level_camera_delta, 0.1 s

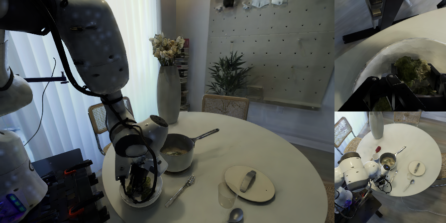R -154 550 482, -36 93 1, -26 -12 96, 44. Camera 590, -1 39 92, 100 2 0

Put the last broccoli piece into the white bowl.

R502502503501499499460
